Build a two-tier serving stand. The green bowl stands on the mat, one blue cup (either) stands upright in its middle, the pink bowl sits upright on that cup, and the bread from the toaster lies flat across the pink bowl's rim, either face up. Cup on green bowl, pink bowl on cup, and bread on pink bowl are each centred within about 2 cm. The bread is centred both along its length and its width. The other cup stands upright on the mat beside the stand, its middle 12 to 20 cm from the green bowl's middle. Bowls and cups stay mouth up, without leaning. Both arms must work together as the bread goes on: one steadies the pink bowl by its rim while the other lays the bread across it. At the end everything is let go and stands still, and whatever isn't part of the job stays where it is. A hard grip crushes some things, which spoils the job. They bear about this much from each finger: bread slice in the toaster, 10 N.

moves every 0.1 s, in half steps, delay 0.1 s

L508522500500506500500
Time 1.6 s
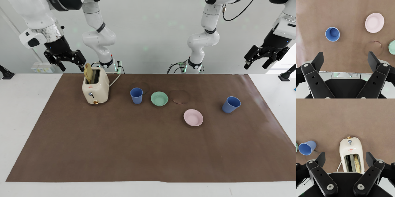C554 R414609365504600501400503506088e404563480 L619604368497600494401497490088e607565487

L518544500500510502500
L528570499500518502487
L536586497501522504487
L536592499501524504488
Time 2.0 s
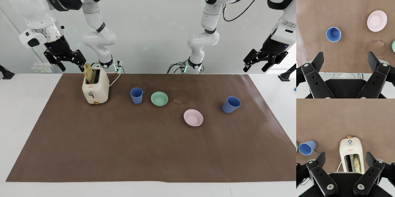C554 R414609365504600501400503506088e404563480 L624613368497600496400497497075e608565487

L535592499499524506490
L533592500499524506490
L533590500499524506491
L522568498499518504500
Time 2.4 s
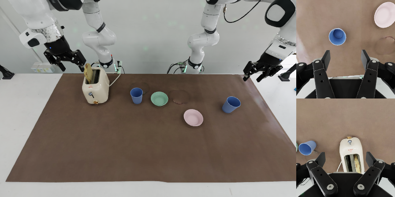C554 R414609365504600501400503506088e404563480 L630627368495600499400495508065e609565486

L522568496497518505491
L522570496497520505491
L527580495497524507491
L522566496499518506500
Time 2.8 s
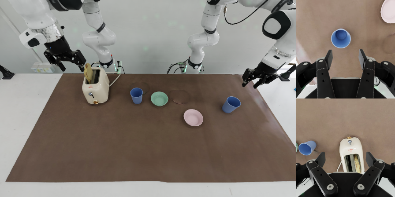C554 R414609365504600501400503506088e404563480 L634637368494600500402494517056e610565485

L526570495499518506490
L525574493499520504491
L529582492499524506491
L523566491499518504500
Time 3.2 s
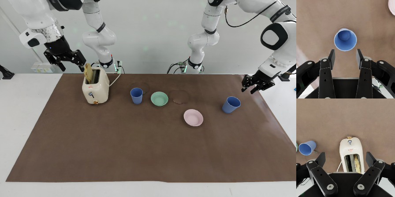C554 R414609365504600501400503506088e404563480 L638647369493600502404493525047e611566482

L523564491497518505492
L521558492497516505492
L519554492497516505492
L517550495497514505500
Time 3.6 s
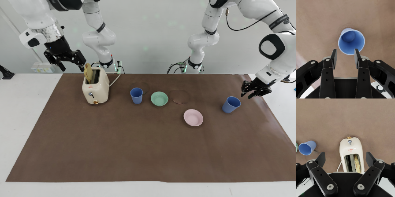C554 R414609365504600501400503506088e404563480 L642657368492600504406491533038e613567479

L513542493497512505500
L507528493497508505500
L504522491496508503500
L504518491496508503500
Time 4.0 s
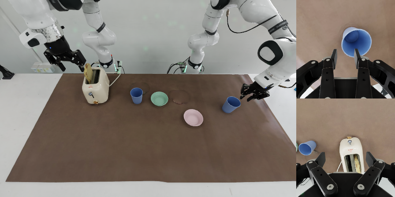C554 R414609365504600501400503506088e404563480 L643662368492600505408490537038e614568477

L506518491496508503500
L507520493496506503500
L509522492496506503500
L509522492496506503500
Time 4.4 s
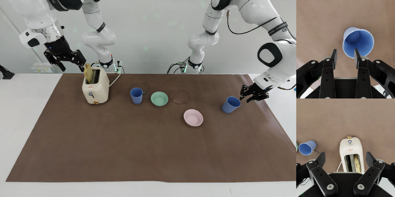C554 R414609365504600501400503506088e404563480 L644664368492599506408490539038e614568475

L507518493496506503500
L505512493496504503500
L501508494494504503500
L501504494494502503500
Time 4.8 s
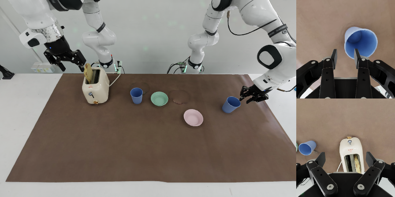C554 R414609365504600501400503506088e404563480 L645666368491599506409490540038e615568475

L499502494494502503500
L499502494
L499502494
L499502496
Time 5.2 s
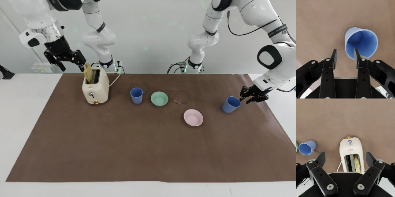C554 R414609365504600501400503506088e404563480 L645666368491599505409489541038e615568475

hold
hold
hold
hold
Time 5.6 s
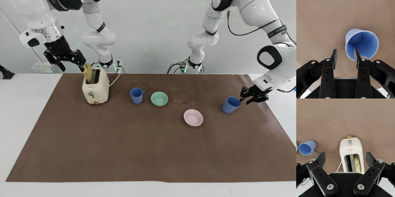C554 R414609365504600501400503506088e404563480 L645667367490599504409489541038e615568475

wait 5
L496516503
L494534503
L493552504
L493560504
L492556500
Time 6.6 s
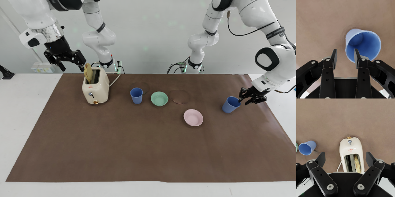C554 R414609365504600501400503506088e404563480 L645672369490599504409490541038e615569474

L491550496
L493534493
L492522491
L494512489
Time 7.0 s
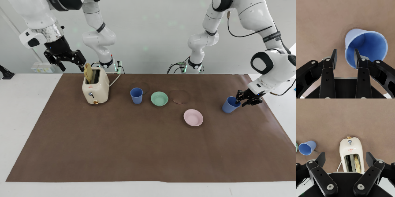C554 R414609365504600501400503506088e404563480 L645677369490599504409490541038e615569474

L494508489
L494508489502502500462
L494508489502502500462
L498506490502500500464
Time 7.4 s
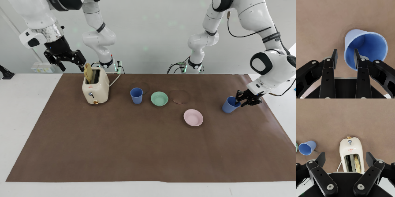C554 R414609365504600501400503506088e404563480 L644678369490599504410489541021e615569473

L502504491500500500479
L505500493500500498494
L503498495
L504498497
